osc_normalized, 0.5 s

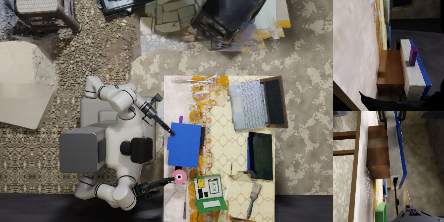R 222 -194 98, 95 31 -2, 3 -2 100, 1. L 217 47 80, 73 -68 0, 0 0 100, 35. Camera 201 215 1998, -1 -3 -100, 100 0 -1

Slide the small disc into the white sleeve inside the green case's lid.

[0.227, -0.353, 0.190, 0.037, 0.296, 0.059, 1.00, 0.000, 0.000, 0.000, 0.000, 0.000, 0.000, 0.31]
